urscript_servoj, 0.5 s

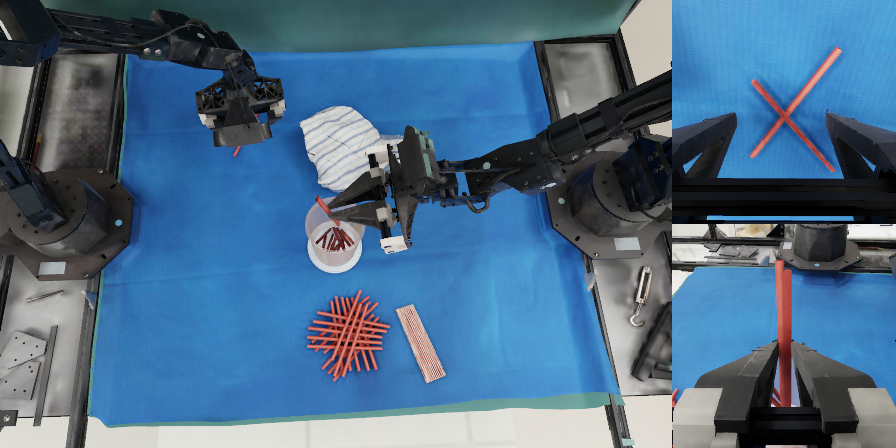R joints 6 6 44 0 -36 0, -43 15 173, -9 96 -25, 100 9 0, 8. L joints 33 14 28 -1 48 114, 190 168 32, -1 1 -100, -15 99 1, 67. Camera -271 28 795, 32 -2 -95, -4 -100 1
servoj([0.0983, 0.1054, 0.7756, 0.0052, -0.6305, -0.0031]) # right
rq_move(226) # right
servoj([0.5755, 0.2449, 0.4849, -0.0155, 0.8461, 1.9959]) # left
rq_move(3) # left

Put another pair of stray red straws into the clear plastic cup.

servoj([0.1002, 0.1065, 0.7718, 0.0048, -0.6322, -0.0024]) # right
rq_move(76) # right
servoj([0.5848, 0.2520, 0.4824, -0.0155, 0.8416, 1.9988]) # left
rq_move(83) # left
